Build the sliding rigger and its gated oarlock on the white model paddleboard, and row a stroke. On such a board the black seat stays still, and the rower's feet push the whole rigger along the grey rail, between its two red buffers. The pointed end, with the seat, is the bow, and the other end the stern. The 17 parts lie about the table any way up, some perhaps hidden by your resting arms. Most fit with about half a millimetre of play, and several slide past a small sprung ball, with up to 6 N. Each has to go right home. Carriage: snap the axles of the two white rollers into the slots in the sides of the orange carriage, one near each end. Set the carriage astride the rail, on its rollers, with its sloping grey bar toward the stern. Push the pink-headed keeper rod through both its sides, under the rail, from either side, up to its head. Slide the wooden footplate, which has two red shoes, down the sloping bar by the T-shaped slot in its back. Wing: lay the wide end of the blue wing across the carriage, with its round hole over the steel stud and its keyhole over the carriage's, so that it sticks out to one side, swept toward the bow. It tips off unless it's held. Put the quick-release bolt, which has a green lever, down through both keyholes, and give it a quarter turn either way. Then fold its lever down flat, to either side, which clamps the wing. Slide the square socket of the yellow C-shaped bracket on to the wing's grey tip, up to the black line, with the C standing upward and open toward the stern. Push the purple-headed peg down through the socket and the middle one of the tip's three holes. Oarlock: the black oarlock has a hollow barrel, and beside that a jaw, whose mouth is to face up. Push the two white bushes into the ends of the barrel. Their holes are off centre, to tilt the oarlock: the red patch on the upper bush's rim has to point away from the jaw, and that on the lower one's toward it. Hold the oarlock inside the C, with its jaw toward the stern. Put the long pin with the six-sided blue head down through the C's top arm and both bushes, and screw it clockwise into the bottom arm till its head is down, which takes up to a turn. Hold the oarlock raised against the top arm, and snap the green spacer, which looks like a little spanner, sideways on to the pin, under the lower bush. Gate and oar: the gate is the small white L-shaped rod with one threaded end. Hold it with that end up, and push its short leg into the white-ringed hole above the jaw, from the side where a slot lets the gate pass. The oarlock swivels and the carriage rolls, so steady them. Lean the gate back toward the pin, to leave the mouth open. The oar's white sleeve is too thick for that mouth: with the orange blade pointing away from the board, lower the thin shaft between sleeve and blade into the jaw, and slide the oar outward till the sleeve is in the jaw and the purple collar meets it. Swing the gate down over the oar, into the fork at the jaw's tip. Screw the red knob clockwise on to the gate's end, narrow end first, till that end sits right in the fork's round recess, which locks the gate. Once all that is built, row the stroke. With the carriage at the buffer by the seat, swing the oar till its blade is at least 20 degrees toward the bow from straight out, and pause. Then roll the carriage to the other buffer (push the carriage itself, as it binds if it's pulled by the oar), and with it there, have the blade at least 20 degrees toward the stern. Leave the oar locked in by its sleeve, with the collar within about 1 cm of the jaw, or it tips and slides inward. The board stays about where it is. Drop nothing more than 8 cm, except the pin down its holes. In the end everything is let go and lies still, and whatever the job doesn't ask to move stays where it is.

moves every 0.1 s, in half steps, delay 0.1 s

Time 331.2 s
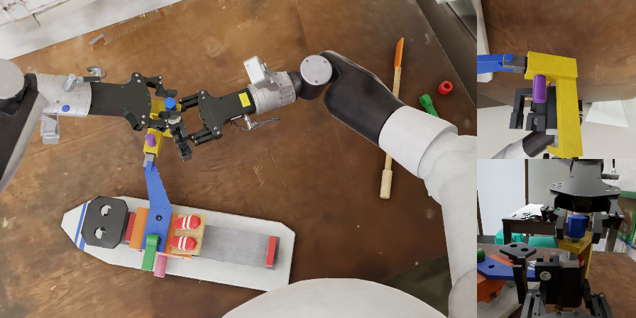C574 R475710326407497464464494593046e583678297 L478691330581554521476499597030e421626243

L496488494501468498500
L499490497501466498500
L500492496502466501500
L501490496502468501500
L501490496501468498500
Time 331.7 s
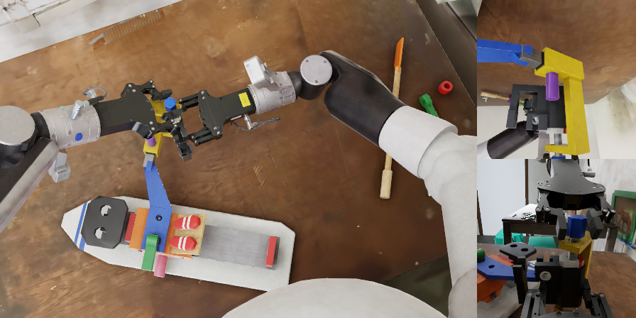C574 R475710326407497464464494593046e583678297 L477691330570554546446497584030e412619232

L501490498501466498500
L501492496500466500500
L501492496502468501500
L503490497502468501500
L503492497501468498500
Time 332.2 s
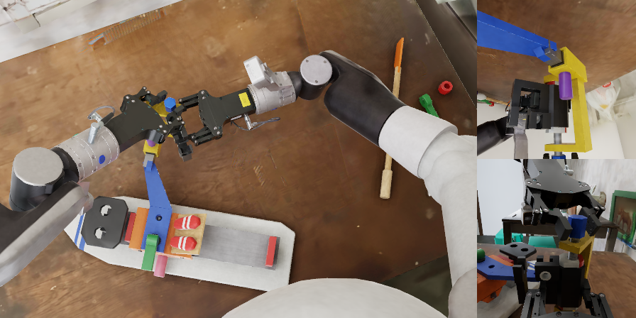C574 R475710326407497464464494593046e583678297 L476691330553554566424496565030e409617226

L505492498503468499500
L505496498502468501500
L509498495501468498500
L510496497501484498500
L512498498
